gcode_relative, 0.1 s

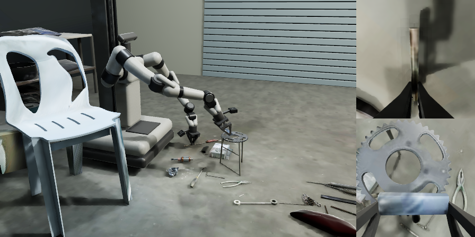R 604 17 250, 42 27 -87, 57 -82 2, 77. L 327 252 26, 0 0 -100, -70 71 0, 7. Camera 920 -1650 937, -32 88 -34, 94 35 0

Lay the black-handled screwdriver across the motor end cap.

T1 G91 G1 X0.6 Y1.3 Z-6.8 A0.0 B0.0 C0.0 S67.2
T2 G91 G1 X0.1 Y-4.7 Z18.3 A-0.3 B-0.1 C0.2 S0.0
